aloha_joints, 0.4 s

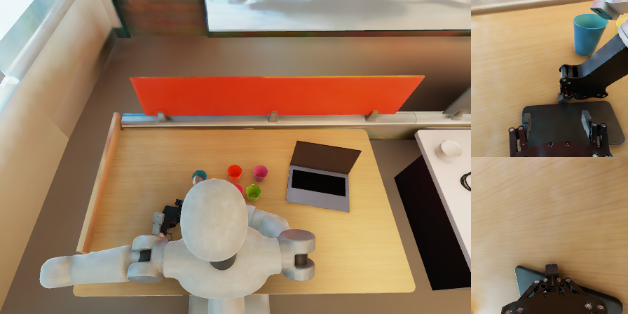R joints 33 -8 -73 -65 115 6 -50, 342 244 11, 21 51 -84, -20 -81 -55, 0. L joints 6 72 73 -106 -44 -38 38, 282 277 50, 88 -21 -42, -23 -97 1, 71. Camera -139 -29 1341, 50 -2 -87, -3 -100 0
[0.111, 1.256, 1.278, -1.845, -0.761, -0.671, 0.658, 1.00, 0.580, -0.147, -1.277, -1.129, 2.002, 0.111, -0.867, 0.00]

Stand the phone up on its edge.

[0.138, 1.184, 1.279, -1.738, -0.645, -0.794, 0.704, 1.00, 0.580, -0.147, -1.277, -1.129, 2.002, 0.111, -0.867, 0.03]
